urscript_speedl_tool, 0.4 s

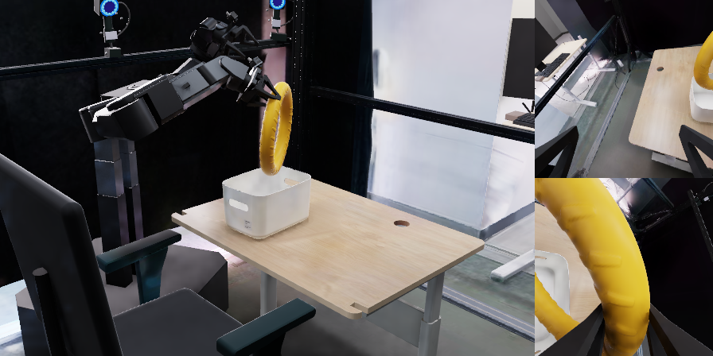R 19 394 1722, 85 52 6, 45 -67 -59, 35. L -64 320 2183, 86 40 -31, -45 31 -84, 99. Camera 804, 0 34 94, 100 0 0

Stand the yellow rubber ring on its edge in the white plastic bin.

speedl(in_tool([0.009, -0.031, -0.026, 0.00, 0.05, -0.14]), a=5) # right
rq_move(255) # right
speedl(in_tool([0.000, 0.000, 0.000, 0.00, 0.00, 0.00]), a=5) # left
rq_move(3) # left
